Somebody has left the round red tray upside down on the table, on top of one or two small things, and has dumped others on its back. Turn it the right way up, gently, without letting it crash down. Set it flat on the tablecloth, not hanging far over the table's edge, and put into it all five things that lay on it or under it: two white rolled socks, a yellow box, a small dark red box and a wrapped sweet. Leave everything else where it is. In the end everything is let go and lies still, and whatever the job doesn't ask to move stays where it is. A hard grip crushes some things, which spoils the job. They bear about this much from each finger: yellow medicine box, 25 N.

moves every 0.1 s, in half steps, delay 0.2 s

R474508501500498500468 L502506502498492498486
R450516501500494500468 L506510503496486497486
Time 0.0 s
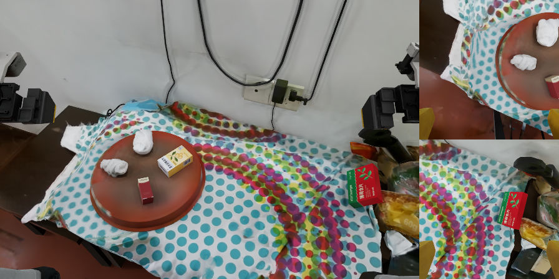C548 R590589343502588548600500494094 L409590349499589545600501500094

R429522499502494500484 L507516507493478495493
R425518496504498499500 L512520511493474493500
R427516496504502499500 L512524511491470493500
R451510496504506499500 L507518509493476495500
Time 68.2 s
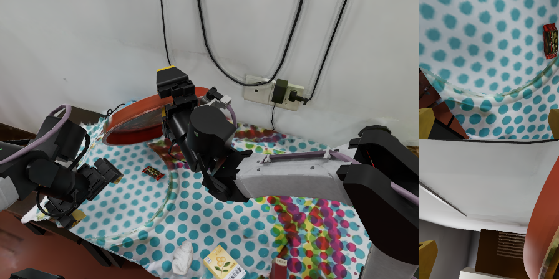C548 R477587371459483589492598516090 L437637331513595530568470567094

R480486535509494505500 L499506492
R485510522504494501500 L499504496
R484524518 L500504498
R489518512 L500502498
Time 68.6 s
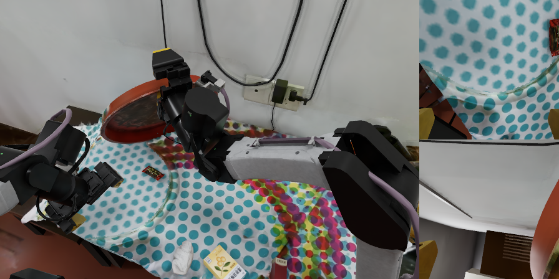C548 R474583379459478589489598519090 L437639329514595529569470566094

R493514507
R495506505
R495510505
R495512505
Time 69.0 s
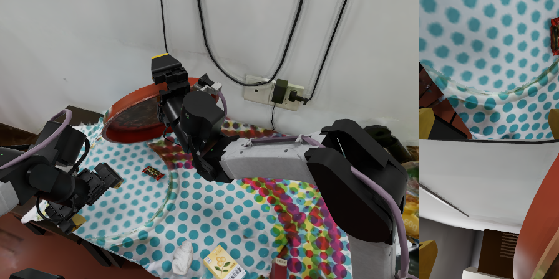C548 R473588381458479588490598519090 L437639329514595528569470566094

R497512504
R497512504
R496510503
R496510503
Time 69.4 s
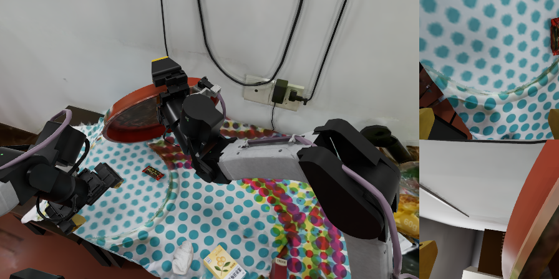C548 R472590382458478588490598519090 L437639329514595528569470566094

R496506501
hold
hold
hold
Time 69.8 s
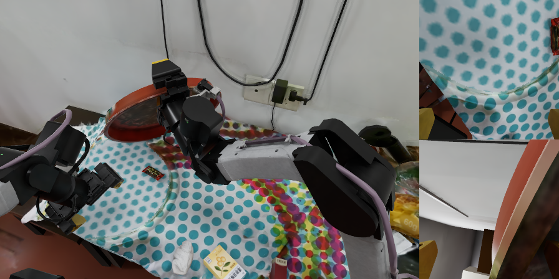C548 R472592383458478588490598519090 L437639329514595528569470566094

hold
hold
hold
hold
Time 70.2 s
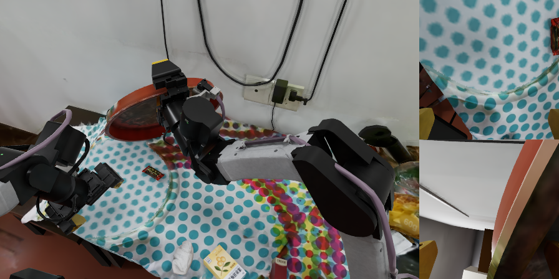C548 R472592383458478588490597520090 L437639329514595528569470566094

hold
hold
R500502500500500502460
R500502500500500500460
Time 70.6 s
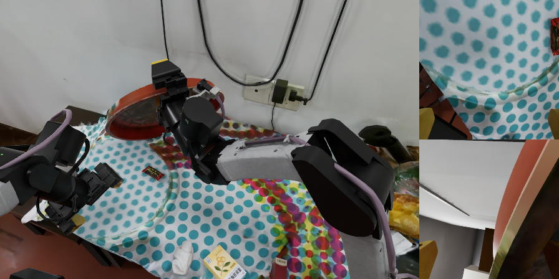C548 R472592383457477588489597520090 L437639329514595528569470566094

R502502502500500500460
R502500502500502500460
R502500500500502500460
R502500500500502500479
